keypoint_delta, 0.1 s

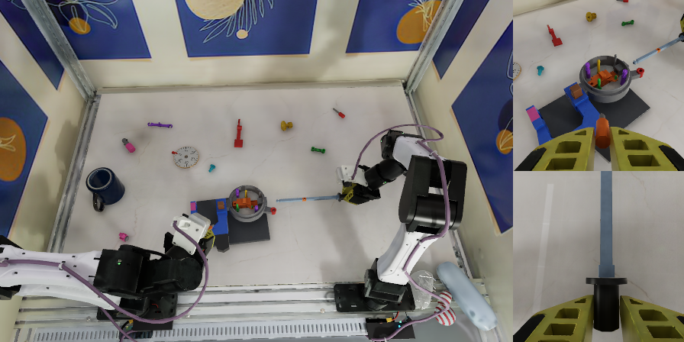R 251 920 458, -56 82 -9, -8 5 100, 16. L -125 772 294, 43 48 77, 87 0 -49, 8. Camera 977, -1 86 51, 100 1 0

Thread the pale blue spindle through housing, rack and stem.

R500499497495499526497495495 L500500500492499505507499496
